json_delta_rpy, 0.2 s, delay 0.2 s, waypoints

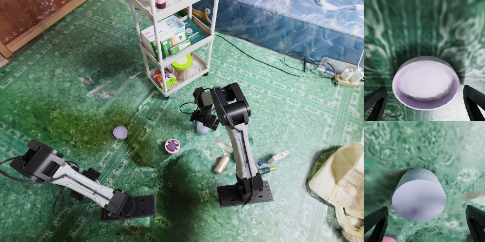R 379 -138 62, -7 -1 -100, -53 -85 4, 98. L 140 457 20, -2 -1 -100, 83 -55 -1, 97. Camera -114 14 1070, 47 -3 -88, -11 -99 -2

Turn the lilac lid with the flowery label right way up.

{"right": {"position": {"x": 29.0, "y": 10.6, "z": 34.1}, "rotation": {"roll": 0.6, "pitch": -5.4, "yaw": -0.7}}, "left": {"position": {"x": 1.2, "y": 2.6, "z": -4.2}, "rotation": {"roll": 0.4, "pitch": -0.2, "yaw": 1.1}, "grip": 1.00}}
